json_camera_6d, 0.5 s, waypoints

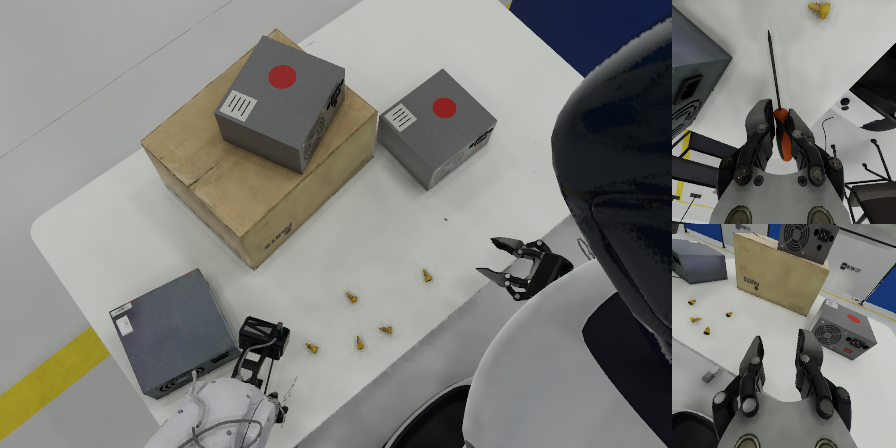R 239 50 1013, -87 -43 24, 46 -89 6, 41. L -112 271 1000, 9 16 98, 95 27 -13, 17. Camera 1082, 0 -36 -93
{"right": {"position": [0.239, 0.050, 1.013], "rotation": [-0.190, -0.164, -0.968, 0.456, -0.888, 0.060], "gripper": 0.041}, "left": {"position": [-0.112, 0.271, 1.000], "rotation": [0.284, -0.949, 0.134, 0.955, 0.268, -0.128], "gripper": 0.017}}

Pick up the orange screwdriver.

{"right": {"position": [0.218, 0.064, 1.007], "rotation": [-0.187, -0.163, -0.969, 0.459, -0.886, 0.060], "gripper": 0.040}, "left": {"position": [-0.010, 0.154, 0.997], "rotation": [-0.289, -0.951, 0.107, 0.956, -0.293, -0.024], "gripper": 0.000}}
